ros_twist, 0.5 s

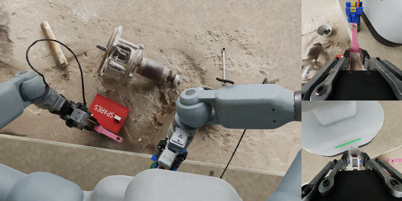R 124 7 412, -55 18 -81, 33 94 -1, 34. L 238 260 309, -24 -65 -72, -94 34 0, 24. Camera 100 44 1551, 21 3 -98, 14 -99 0

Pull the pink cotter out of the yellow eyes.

right_twist: {linear: {x: -0.024, y: -0.178, z: -0.058}, angular: {x: -0.03, y: -0.11, z: 0.04}}
right_gripper: {position: 0.000}
left_twist: {linear: {x: 0.009, y: 0.025, z: 0.015}, angular: {x: 0.00, y: 0.00, z: -0.01}}
left_gripper: {position: 0.000}
